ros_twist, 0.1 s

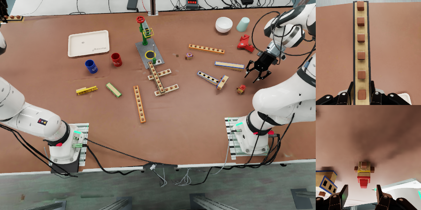R 285 -577 88, -50 50 -71, -70 -72 -1, 54. L 559 767 370, 1 26 -97, 100 -5 0, 32. Camera -257 11 1030, 39 -1 -92, -5 -100 -1

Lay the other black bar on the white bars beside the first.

right_twist: {linear: {x: 0.000, y: 0.000, z: 0.000}, angular: {x: 0.00, y: 0.00, z: 0.00}}
right_gripper: {position: 0.054}
left_twist: {linear: {x: 0.241, y: -0.581, z: 0.040}, angular: {x: 0.14, y: -0.01, z: -0.90}}
left_gripper: {position: 0.000}
